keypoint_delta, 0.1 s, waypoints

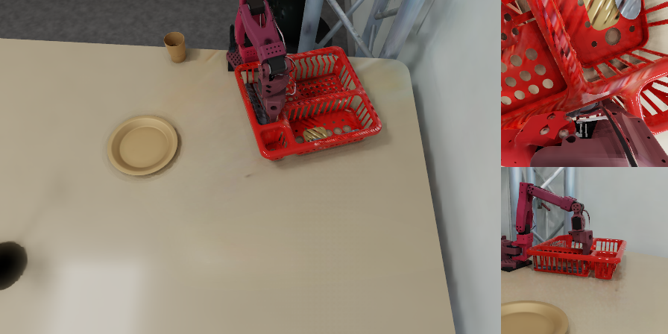R 57 699 498, 2 100 -8, -10 -8 -99, 112. Camera 740, 0 89 45, 100 0 0

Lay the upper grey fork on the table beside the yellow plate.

R500511498499500506500502496
